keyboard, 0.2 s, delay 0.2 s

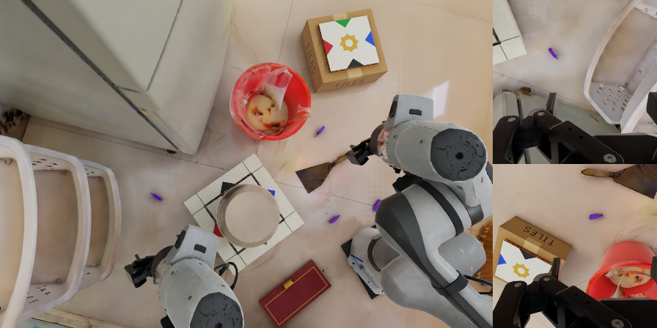R 329 724 157, 9 96 27, -78 24 -58, 87. L -152 713 -97, -41 90 14, -86 -33 -39, 88. Camera 1100, 5 99 12, 100 -5 0

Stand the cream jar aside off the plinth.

R> a27 f13 s6 k14 q8 j2 L> d6 f15 w8 k8 e14 l10
